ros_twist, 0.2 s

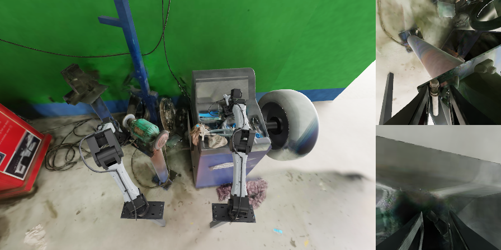R 640 -287 887, 56 -9 -82, 22 -94 25, 32. L 403 392 824, 32 -28 -90, 66 -62 43, 26. Camera -120 -1 1676, 62 1 -79, 3 -100 0

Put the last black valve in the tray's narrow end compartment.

right_twist: {linear: {x: -0.001, y: -0.002, z: -0.001}, angular: {x: 0.00, y: 0.00, z: 0.00}}
right_gripper: {position: 0.032}
left_twist: {linear: {x: -0.001, y: -0.001, z: -0.008}, angular: {x: -0.01, y: -0.02, z: 0.00}}
left_gripper: {position: 0.025}
